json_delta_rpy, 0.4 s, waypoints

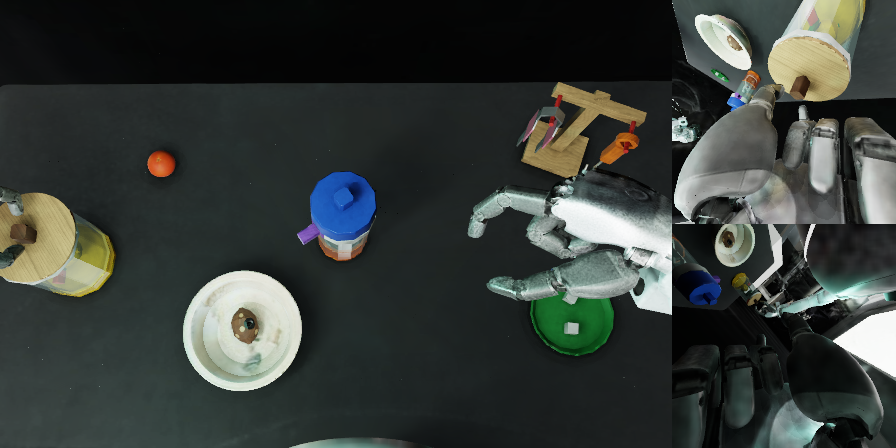R 348 -133 384, -20 78 -60, -96 -27 -2, 41, tips -56 -66 200, -52 -116 200, -26 -72 102, -8 -80 92, 10 -87 83. L 434 420 200, 7 -42 -90, 99 11 3, 37, tips -47 74 194, -46 122 194, -23 77 100, -6 82 91, 13 89 80. Camera 243 18 951, 24 -1 -97, -3 -100 0

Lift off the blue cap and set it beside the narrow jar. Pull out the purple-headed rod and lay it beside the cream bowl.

{"right": {"position": {"x": 0.3, "y": -0.1, "z": 0.0}, "rotation": {"roll": 0.0, "pitch": 0.0, "yaw": 0.1}, "grip": 0.46, "thumb": {"thumb_x": 0.1, "thumb_y": -0.2, "thumb_z": 0.0}, "index": {"index_x": 0.1, "index_y": 0.2, "index_z": 0.0}, "ring": {"ring_x": 0.0, "ring_y": -0.1, "ring_z": -0.1}}, "left": {"position": {"x": 46.5, "y": -133.4, "z": 28.5}, "rotation": {"roll": -10.1, "pitch": 1.3, "yaw": 0.3}, "grip": 0.37, "index": {"index_x": 0.0, "index_y": 0.1, "index_z": 0.0}, "middle": {"middle_x": 0.0, "middle_y": 0.0, "middle_z": -0.1}, "ring": {"ring_x": 0.0, "ring_y": 0.1, "ring_z": -0.1}}}
